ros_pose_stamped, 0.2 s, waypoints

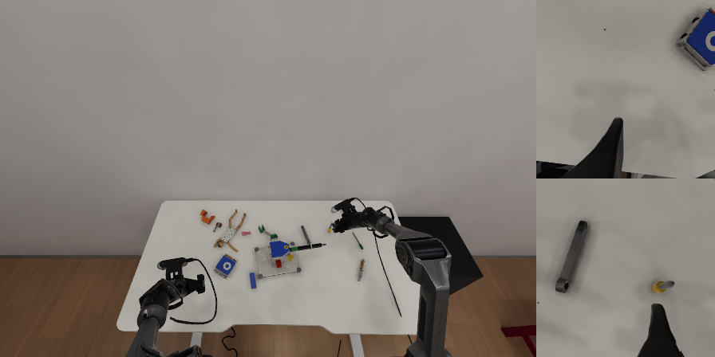R 500 -209 113, 42 26 -87, 53 -84 1, 39. L 221 360 184, 41 -1 -91, 15 -99 7, 89. Camera -49 76 1019, 67 2 -75, 1 -100 -2
right_pose: {position: {x: 0.5003, y: -0.2091, z: 0.1131}, orientation: {x: -0.928, y: -0.270, z: -0.249, w: 0.069}}
right_gripper: {position: 0.0393}
left_pose: {position: {x: 0.2206, y: 0.3602, z: 0.1845}, orientation: {x: 0.974, y: 0.082, z: 0.209, w: 0.021}}
left_gripper: {position: 0.0891}

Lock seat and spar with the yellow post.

right_pose: {position: {x: 0.5029, y: -0.2053, z: 0.1100}, orientation: {x: -0.927, y: -0.269, z: -0.251, w: 0.072}}
right_gripper: {position: 0.0402}
left_pose: {position: {x: 0.2204, y: 0.3601, z: 0.1845}, orientation: {x: 0.974, y: 0.082, z: 0.209, w: 0.021}}
left_gripper: {position: 0.0894}
